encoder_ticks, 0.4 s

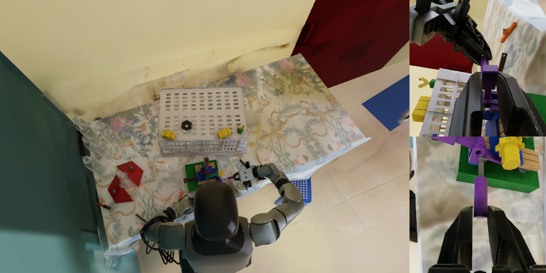R joints -48 -55 60 33 21 -36 51, 257 -121 73, 6 74 -67, 96 14 23, 11. L joints -26 36 -60 14 58 -20 31, 201 -46 81, 40 -92 -4, -20 -4 -98, 13. Camera -43 47 1163, 43 -3 -90, -6 -100 0
1501,1423,2734,2420,2282,1644,2628,11,1755,2452,1360,2212,2705,1816,2396,13

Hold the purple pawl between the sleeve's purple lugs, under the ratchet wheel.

1504,1416,2738,2383,2265,1666,2606,0,1755,2452,1360,2212,2705,1816,2396,0
